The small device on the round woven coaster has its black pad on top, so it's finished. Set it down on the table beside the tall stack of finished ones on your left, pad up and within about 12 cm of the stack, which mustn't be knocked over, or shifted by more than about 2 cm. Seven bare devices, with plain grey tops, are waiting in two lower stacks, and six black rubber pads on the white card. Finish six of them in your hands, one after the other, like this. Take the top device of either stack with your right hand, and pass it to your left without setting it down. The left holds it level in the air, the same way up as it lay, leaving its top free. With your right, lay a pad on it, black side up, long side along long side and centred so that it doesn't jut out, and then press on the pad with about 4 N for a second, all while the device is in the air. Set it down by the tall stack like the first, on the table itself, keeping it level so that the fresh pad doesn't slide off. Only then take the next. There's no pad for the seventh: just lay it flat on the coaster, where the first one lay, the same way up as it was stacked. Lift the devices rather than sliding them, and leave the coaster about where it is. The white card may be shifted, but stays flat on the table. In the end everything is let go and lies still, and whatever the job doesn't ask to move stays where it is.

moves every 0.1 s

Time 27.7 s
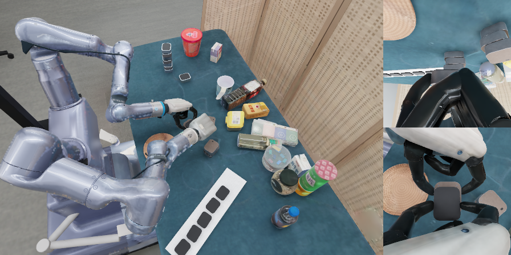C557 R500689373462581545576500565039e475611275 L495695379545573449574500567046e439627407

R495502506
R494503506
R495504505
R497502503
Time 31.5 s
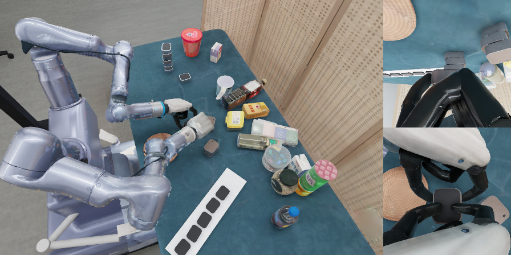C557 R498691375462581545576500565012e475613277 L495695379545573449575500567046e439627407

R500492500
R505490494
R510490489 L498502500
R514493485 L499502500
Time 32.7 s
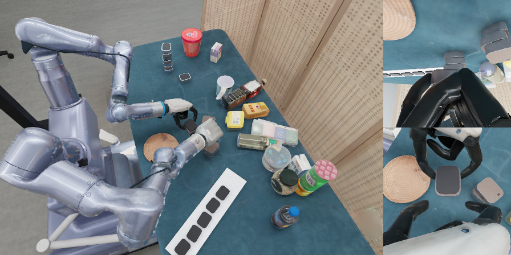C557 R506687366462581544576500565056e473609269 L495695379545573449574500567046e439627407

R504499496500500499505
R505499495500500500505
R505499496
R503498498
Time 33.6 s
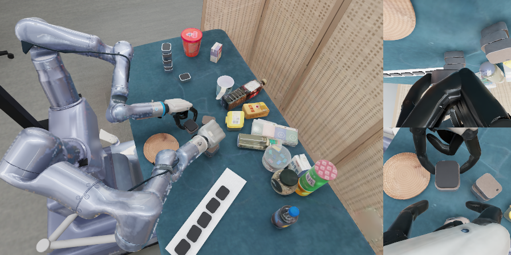C557 R507687364462581544576500565057e472609268 L495695379545573449574500567046e439627408

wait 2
R501502499500505500507 L497501510
R502504497500510500507 L494502520
R502505497499512501505 L492503531
R502505498499513501500 L491504534
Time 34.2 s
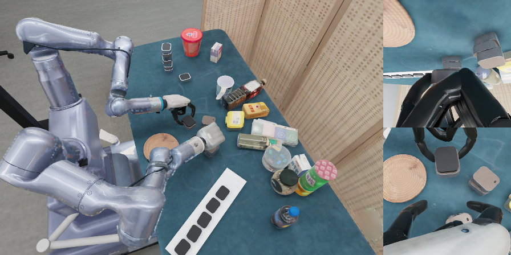C557 R508688363468581549584501554060e473609270 L492697386545573449575500566046e438627414

R502505498499513501500 L490504535500498500490
R501506497499513501500 L490504534500497500490
R502505497499513501500 L490504534500495500490
R501506497499512501500 L490505535501493500490
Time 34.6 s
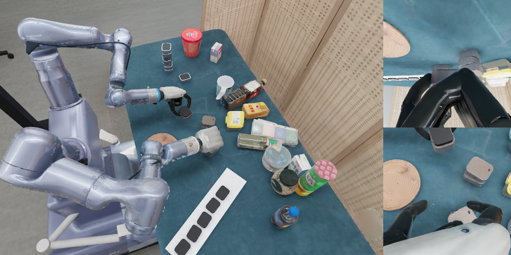C557 R510690362477582553593502537060e475611275 L488698400547573451571500570046e435626424

R501506497499512501500 L490504535501492499490
R501506498499512501500 L489504535500493499490
R501505498499513501500 L489504535500493500490
R501505498498513501500 L490504535500492500490
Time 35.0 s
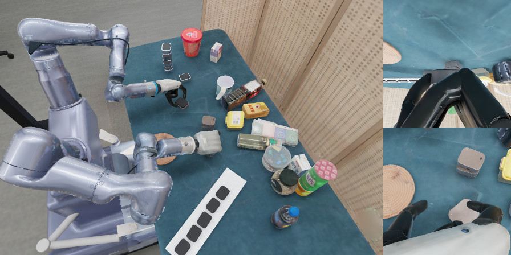C557 R511692360486582555598504520060e476616281 L484700413553573457564500577046e431627431

R501505498498512501500 L490504534500493500490
R501505498499512501500 L489505534500493500490
R502505497499513501500 L489504534500493500490
R501505497499513501500 L488504534500493501490
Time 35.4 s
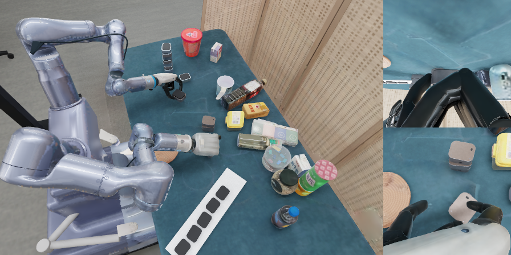C557 R511694359495583556600505502060e476621288 L480702427557573462556500583046e427626438

R502505497499513500500 L489504534501492500490
R502506497498513501500 L489505534500492500490
R501506498498512501500 L489505534500493500490
R501505498499512501500 L489504536501493500490
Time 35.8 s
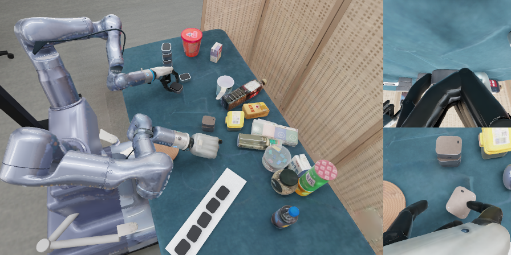C557 R513696357504584554599506484060e474626296 L476704440560573468547500588046e422625444

R500506497499512501500 L489505534500493500490
R501506497499513501500 L489505534500492500490
R500506497499513501500 L489508533500493500490
R500505498499512501500 L489510531500495500490e483503512
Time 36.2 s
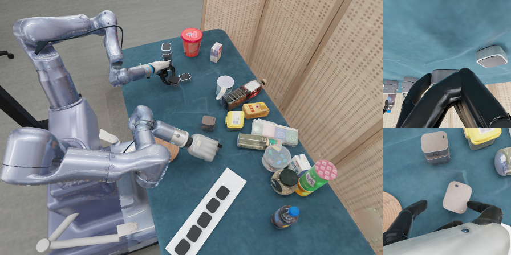C557 R514698356513584552594506466060e472630304 L472706453563573474538500592046e417625448

R499503499499507501500 L492507520500497500490e487503508
R500503499499506501500 L496510512
R501504497499508500500 L498514509
R500504499499508500500 L495516509
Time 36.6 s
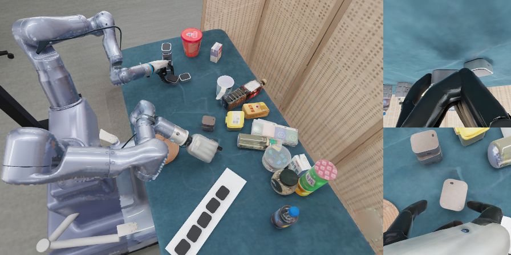C557 R514699355518585549590506456060e470632309 L470711458564573475536500593046e414627450

R498503500499504501500 L497510505
R499502500499504501500 L498508502
R500503498499506501500e499496512 L499509501
R499503499499505501500e499495512 L498510500
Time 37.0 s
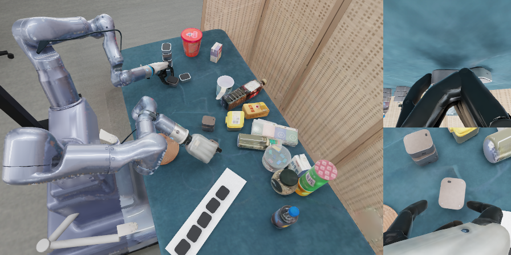C557 R514700355521585548586507449061e469632313 L470715459564573475537500593046e413629449

R500502499499504500500 L498508500
R501501499499504500500 L498506501
R499503499499506501500 L499507501
R500504498499508501500 L499507501
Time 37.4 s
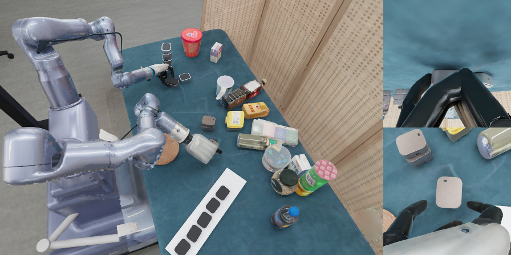C557 R515700354525586545582506443061e469631316 L470717459564573475537500593046e413631448

R499504499499507501500 L498507501
R498502500500503500500e499495508 L498503501
R498501500e502495504 L498501501
hold
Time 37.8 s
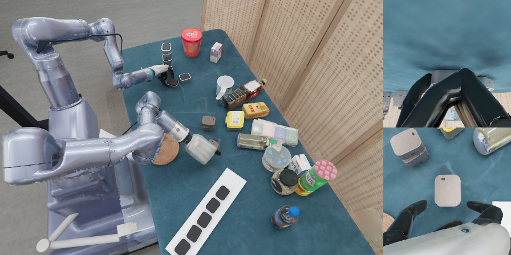C557 R515701353527586544579507439061e468631319 L470718459563573475537500593046e413631448

hold
hold
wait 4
R503499504502500499500 L500500501500500500523
R506499508503500498500 L500501500500500500523
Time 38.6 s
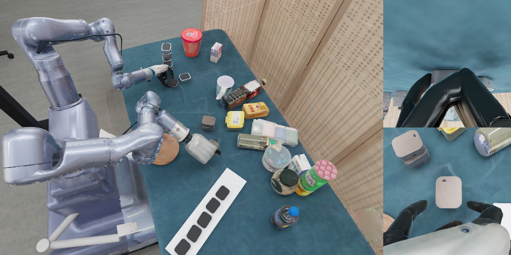C557 R516701355527585545579507439061e468631319 L470718459564573475536500593050e413631448

R506504508505501496500 L500493500500500500511
R504509507506501496500 L500486500500500500505
R501513502503500498500 L501477498
R502512499 L503474494
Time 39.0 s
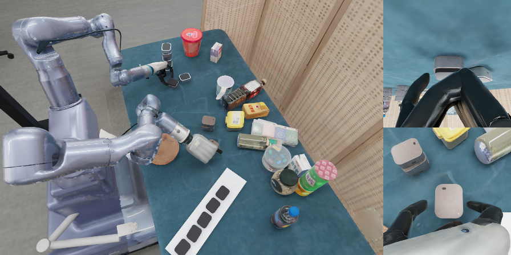C557 R517703357531581550579507439061e466633320 L469713459564573475536500593055e413628450

R501511499e498499504 L505476487499501501500
R500509499e499497505 L506479482
R500506500 L507482477497502501500
R501504499 L506485476496503501500
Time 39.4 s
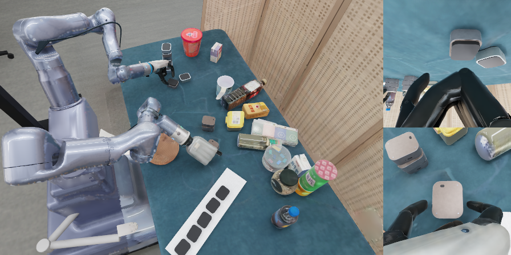C557 R517707357531581550579507439061e466633321 L471704451562573471538504592055e416623450

R500503499500500499461 L507487476496504502500
R500502499500500499461 L507489474496504502500
R500501499500500500483e502494503 L507489474497503501500
R500500499500500500486e503493503 L506489473497503501500
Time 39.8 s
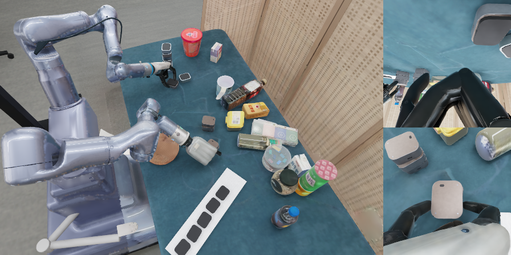C557 R517708357532580550579506439046e466632321 L474699441559573465543509590055e420620448

R500495499500499501486 L507490472497503501500
R500489499500497500486 L507490472497504502500
R502486498500490499490 L506490472498504502500
R502487498500484499490 L507490473498503501500e510502490
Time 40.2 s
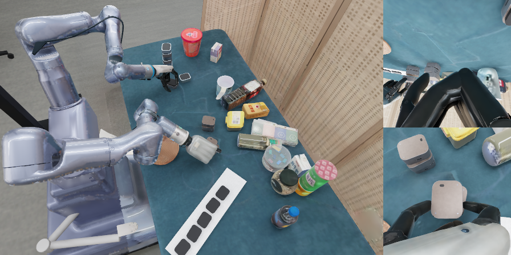C557 R516705358527580553584507446046e469629318 L476696431556573460546512588055e424619445

R501489499499482499490 L506490472499503501500e510504488
R499490501499481499490 L506490472499504500500
R497492502500481500490 L506491472499504500500
R497493502500481500490 L506491472500504500500
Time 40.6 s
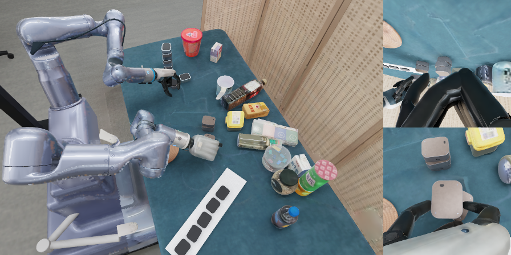C557 R515700360510580559596507474046e475623306 L479691419554572457551514585055e429620439

R496495503499481500490 L507492471501504500500
R495496503499481500490 L507493472501503500500
R495496503500481500490 L506496471501503499500
R495497503500481500490 L506498471502504499500e516498473
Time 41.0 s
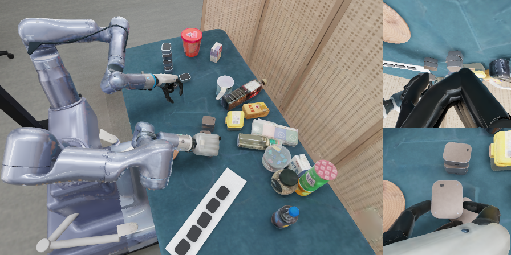C557 R512698363494580559600506502046e478616297 L482689408553572455554512583055e434621430

R494498503499481500490 L506501471502504499500e516497471
R494498503499481500490 L506503471503504499500
R494498503499481500490 L505507471503503499500
R494498503499481500490 L506508472503503498500
